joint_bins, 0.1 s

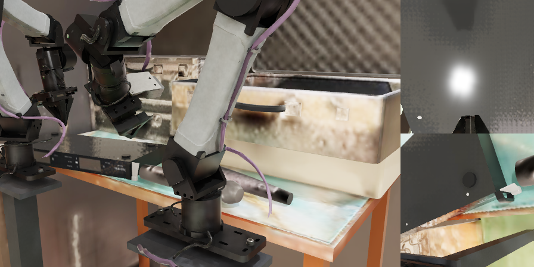R joints 89 66 44 -32 32 94, 91 12 163, 54 49 -69, -7 -79 -61, 90. L joints 26 63 45 -70 8 -75, 152 322 110, 9 -12 -99, 98 18 6, 0. Camera -444 -614 309, 77 59 -22, 61 -79 0

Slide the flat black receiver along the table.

131 129 124 133 129 132 255 141 125 126 125 126 140 0
